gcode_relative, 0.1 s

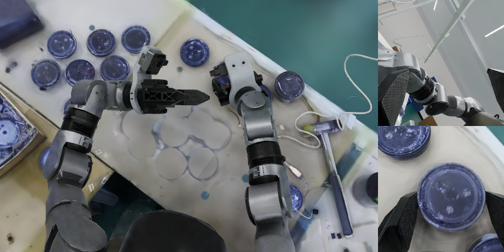R 418 12 14, 56 41 -72, 59 -81 0, 65. L 300 60 213, 13 -88 46, -36 39 85, 77. Camera 91 1 973, 20 6 -98, 30 -95 0

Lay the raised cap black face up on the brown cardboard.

T1 G91 G1 X-0.2 Y-0.1 Z-0.8 A-0.1 B0.1 C-0.1 S40.3
T2 G91 G1 X0.0 Y0.0 Z0.0 A0.0 B0.0 C0.0 S77.9
